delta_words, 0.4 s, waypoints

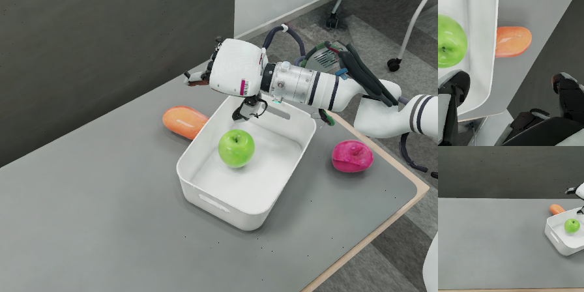R -6 601 585, -38 82 44, -80 -52 29, 93, tips 34 8 154, 32 130 163, 8 64 88, -10 70 89, -30 71 85. Camera 766, 0 79 61, 100 0 0

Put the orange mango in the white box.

R left 28 down 13 away 17 tipnear 18 cw 21 tipright 1 open 8t500499500
